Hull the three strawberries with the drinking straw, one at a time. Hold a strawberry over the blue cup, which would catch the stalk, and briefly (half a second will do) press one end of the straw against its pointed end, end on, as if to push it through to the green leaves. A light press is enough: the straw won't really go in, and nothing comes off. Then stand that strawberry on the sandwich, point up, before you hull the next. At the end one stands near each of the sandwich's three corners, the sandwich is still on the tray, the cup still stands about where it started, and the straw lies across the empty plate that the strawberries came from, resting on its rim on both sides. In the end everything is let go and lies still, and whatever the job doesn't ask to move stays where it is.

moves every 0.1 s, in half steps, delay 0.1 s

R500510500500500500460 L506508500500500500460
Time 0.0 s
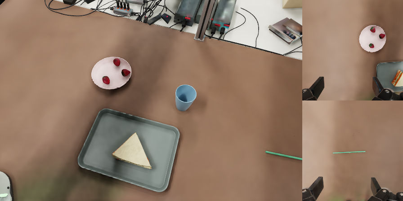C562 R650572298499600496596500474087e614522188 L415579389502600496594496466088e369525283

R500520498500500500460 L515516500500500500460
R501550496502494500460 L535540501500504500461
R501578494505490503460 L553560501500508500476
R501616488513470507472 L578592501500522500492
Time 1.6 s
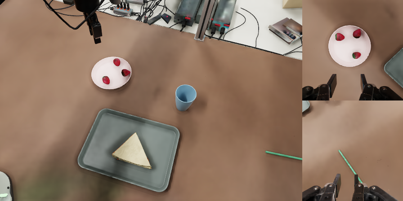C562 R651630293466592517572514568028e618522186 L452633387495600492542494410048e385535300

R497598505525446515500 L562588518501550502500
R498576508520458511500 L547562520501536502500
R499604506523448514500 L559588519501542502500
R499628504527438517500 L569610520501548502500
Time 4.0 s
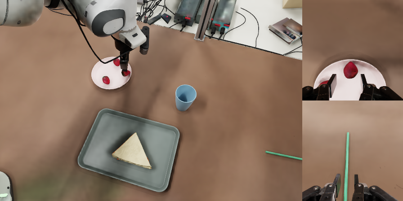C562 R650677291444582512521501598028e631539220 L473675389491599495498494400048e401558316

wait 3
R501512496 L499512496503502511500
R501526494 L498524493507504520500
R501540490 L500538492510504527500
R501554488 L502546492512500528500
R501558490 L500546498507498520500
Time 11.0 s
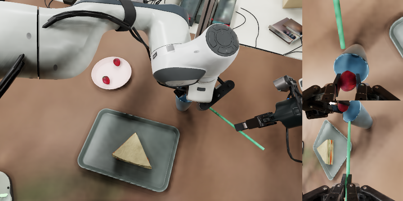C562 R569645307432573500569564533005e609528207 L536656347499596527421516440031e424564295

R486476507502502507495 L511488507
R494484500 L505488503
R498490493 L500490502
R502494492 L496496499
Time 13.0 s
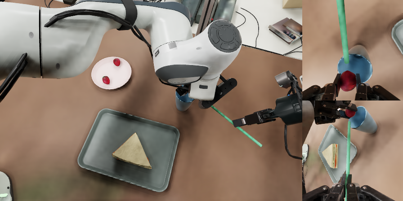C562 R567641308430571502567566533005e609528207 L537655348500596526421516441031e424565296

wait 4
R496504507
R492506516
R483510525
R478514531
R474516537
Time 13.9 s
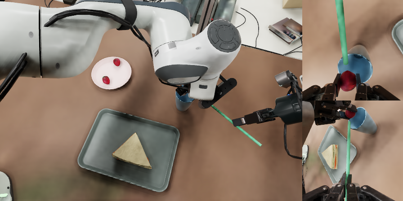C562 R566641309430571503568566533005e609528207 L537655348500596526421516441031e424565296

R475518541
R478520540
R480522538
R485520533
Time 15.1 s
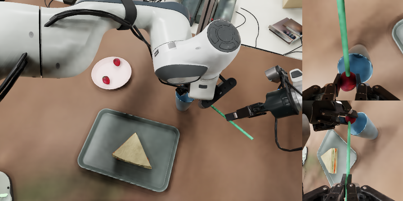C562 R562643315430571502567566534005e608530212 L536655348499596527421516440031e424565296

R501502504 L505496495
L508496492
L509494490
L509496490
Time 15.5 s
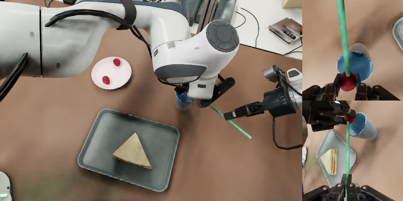C562 R562644315429571502567566533005e608531213 L536655349499596527421516441031e424565296

L509496490
L509496490
L509496490
L506496491
L506496491
L506496491
L506496491
R510496486 L506496491
R520492470 L506496493
R526490463 L504498493
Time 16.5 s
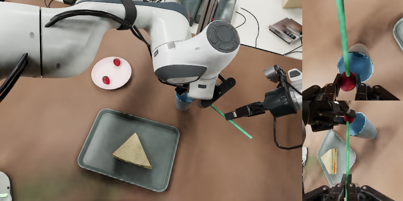C562 R563644315429570502567567532005e608531213 L537655349499596527421516441031e424565296

R530490456 L503498495
R527490459 L490494499
R521490464505498497495 L478492507
R518492468505496497495 L450488496492502500490
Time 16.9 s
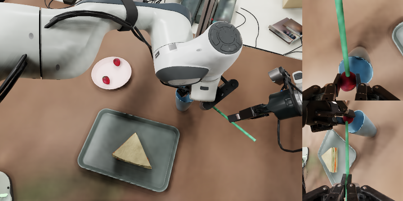C562 R565643313429570502567567531005e609530211 L539654346501596527421517441031e423563296

R516496471505496497495 L424484483484504496490
R516498471503496497495 L395488443460512488490
R515498473 L371490408441518481490
R515498473 L359496388424526473490
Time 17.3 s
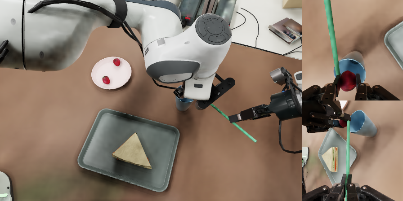C562 R565642312429570502567567531004e609529210 L535652340508599515420515442031e417558298

R512496476503496497495 L354506383417528469490
R509494480503496497495 L359522388414528466490
R506494485 L375534392414528464490
R502496490 L390542388413528462490
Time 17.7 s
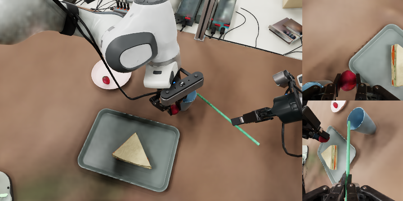C562 R567642309429571502567566533004e609529208 L517650318524589462412504452031e397546307

L407542380409526461490
L421548373413524462490
R499506504 L434550370417522462490
R499506506 L452554389437514472490
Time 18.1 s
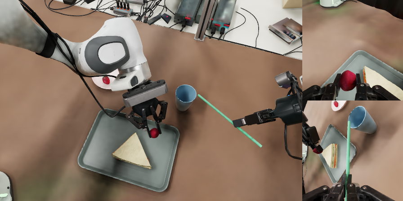C562 R567642308430571502568566533004e609528207 L504655301528566430407501463031e387550318

R499504506 L462556404456506479490
R499504506 L477554436473500485490
R497504505 L486554464486498490490
R497504505 L491544487491496494490
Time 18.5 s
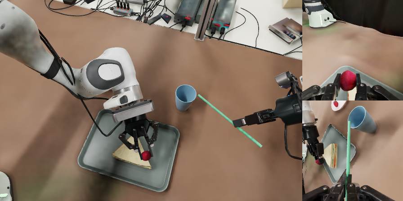C562 R567642308430571502568566533004e609528207 L499665286528547416405502469031e384562328

R499504506 L493538502495496495490
R499504506 L492530506497496497490
R500504506 L492524508
R500504506 L492520508
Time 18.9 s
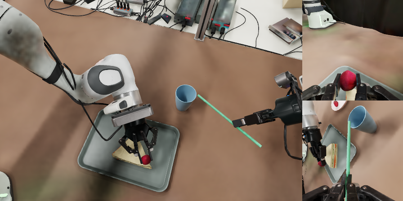C562 R567642308430571502568566533004e609528207 L499668284529544415405502469031e384565330

R499502506 L492520508
R499500506 L492520508
R499500504 L492520508
L495516505
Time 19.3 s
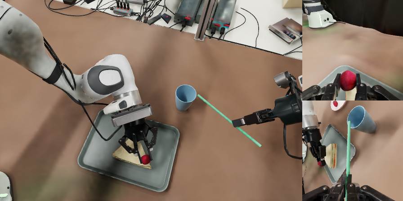C562 R567642309430571502568566533004e609528207 L498668285529545415405503468031e384565330

L498510501
L500504498
hold
hold
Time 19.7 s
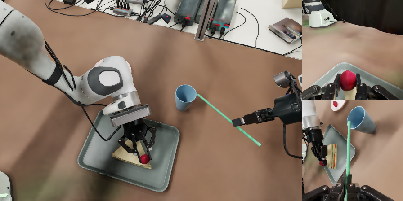C562 R567642309430571502568566533004e609528208 L498671285531544415405503467031e384566331

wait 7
L496502501
L491506502
L491510502
L489514501
L491514504
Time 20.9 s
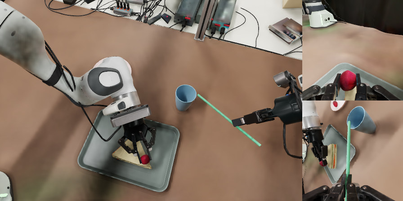C562 R567642309430571502568566533004e609528208 L498671285531543415406503467031e384567331

L491516504
L493512502
L495510503
L496508501
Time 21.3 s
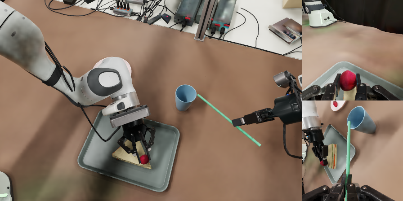C562 R567642309430571502568566533004e609528208 L497672286531544415406503467031e384567331

L496508501
L496508501500500500517
L496508501500500500517
L498506501500500500517
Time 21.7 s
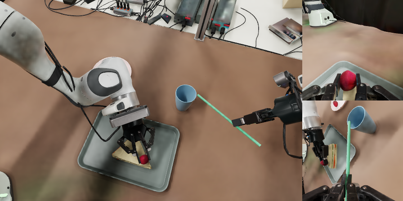C562 R567642309430571501568566533004e609528208 L497672286531544416406503467033e384567331

L500504500500500500513
hold
hold
hold
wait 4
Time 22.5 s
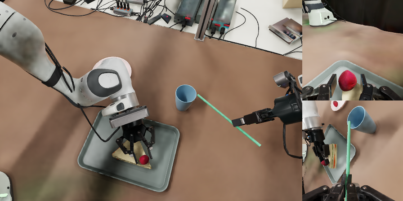C562 R567642309430571501568566533004e609528208 L497673286531544416406503467048e384567332

L498492508
L495484513
L487462536
L478444556
L460438593516500510500
L441440621533500523500
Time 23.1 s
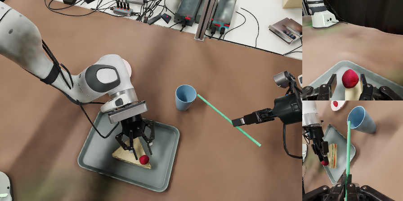C562 R567642309430571501568566533004e609528208 L496670290533542416406504465048e381566331

L425452644560496542500
L416460652580494557500
L413472649594492567500
L412478643602490569500
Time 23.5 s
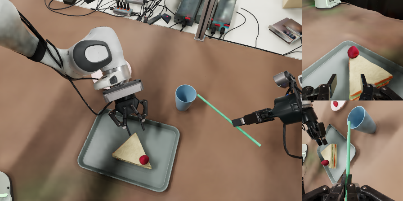C562 R567642309430571501568566533004e609528208 L488666312527566430407498462048e378554324

L416484638605488568500
L423486635603486565500
L424490638600484562500
L427494642599484558500
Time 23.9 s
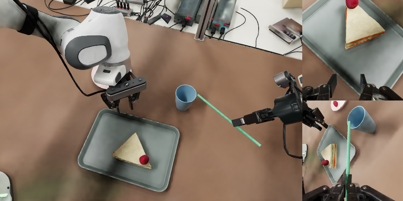C562 R567642309430571501568566533004e609528208 L476667333499596473411487455048e385539306

L425504650595484555500
L423508658592484554500
L430512654578484544500
L442520646563486537500
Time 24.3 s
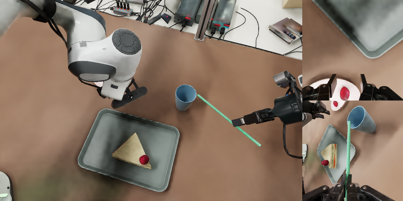C562 R567642309430571501568566533004e609528208 L462670356468591525419487443048e394540300

L459530624540488520500
L467534605524490512500
L480524580513492505500
L491512560510494501500
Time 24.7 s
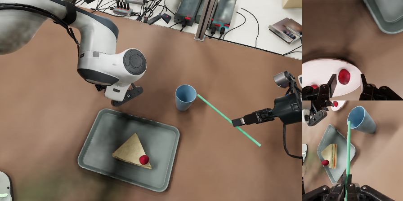C562 R567642309430571501568566533004e609528208 L454679369458584535422487439048e399545304

L504496542511496499500
L511484532511498499500
L512478528511498499500
L512476526511498499500
